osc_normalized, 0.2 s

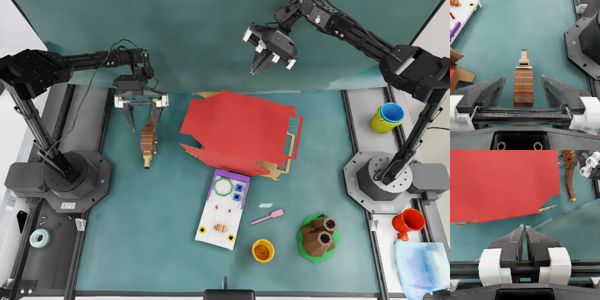R 264 -78 232, -26 48 -84, 33 86 39, 0. L 143 254 111, -81 -2 -59, -2 100 -1, 56. Camera -304 -1 906, 42 1 -91, 0 -100 -1

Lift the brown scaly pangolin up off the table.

[0.000, 0.000, 0.000, 0.000, 0.000, 0.000, 1.00, 0.001, 0.003, -0.001, 0.000, 0.000, 0.000, -0.77]
